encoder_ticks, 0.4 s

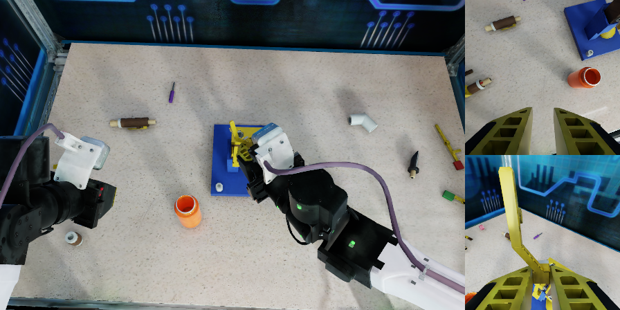R joints 52 79 53 11 18 -2, 314 11 268, 80 54 -24, 58 -81 10, 14. L joints 1 58 64 -65 14 12, 240 268 228, 50 -22 -84, -29 -95 7, 18. Camera 34 34 826, 43 1 -90, 4 -100 1
2642,2943,2652,2176,2252,2030,14,2056,2705,2780,1307,2203,2190,18

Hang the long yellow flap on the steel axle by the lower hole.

2719,3042,2693,2091,2514,2255,0,2056,2686,2755,1353,2161,2188,18
